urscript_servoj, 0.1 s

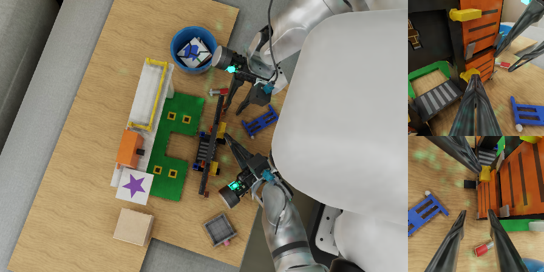R joints -45 -54 78 -3 9 22 -4, 221 -97 77, 18 73 -66, 93 10 36, 24. L joints -12 10 -61 19 -17 23 -24, 208 -36 74, 82 -56 -9, -56 -83 0, 0. Camera 202 130 955, 6 -17 -98, -94 -34 0
servoj([-0.7891, -0.9489, 1.3616, -0.0588, 0.1527, 0.3871, -0.0758]) # right
rq_move(108) # right
servoj([-0.2122, 0.1672, -1.0595, 0.3268, -0.3049, 0.3950, -0.4132]) # left
rq_move(255) # left

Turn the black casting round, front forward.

servoj([-0.7798, -0.9965, 1.3575, -0.1341, 0.1762, 0.3863, -0.0440]) # right
rq_move(97) # right
servoj([-0.1730, 0.2385, -1.0585, 0.2155, -0.3017, 0.4122, -0.3786]) # left
